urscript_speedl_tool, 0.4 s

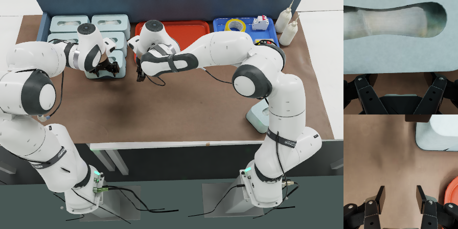R -162 1111 744, -28 96 -2, -6 0 100, 52. L -326 1131 757, 1 100 4, 100 -1 0, 80. Camera 1175, 0 90 43, 100 0 0

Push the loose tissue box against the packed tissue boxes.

speedl(in_tool([-0.117, -0.029, -0.072, 0.02, -0.01, -0.09]), a=5) # right
rq_move(103) # right
speedl(in_tool([-0.035, 0.051, -0.024, 0.00, 0.02, 0.08]), a=5) # left
rq_move(44) # left
